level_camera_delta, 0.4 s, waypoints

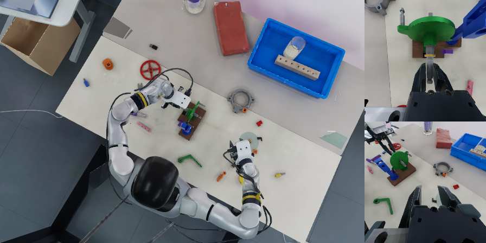R 205 1319 154, -21 57 79, 97 0 25, 33. L -9 1388 311, 41 89 -22, -50 1 -86, 12. Camera 1468, 0 98 17, 100 0 0

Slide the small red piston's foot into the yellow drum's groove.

R500500500500500500501 L511500492500501500488
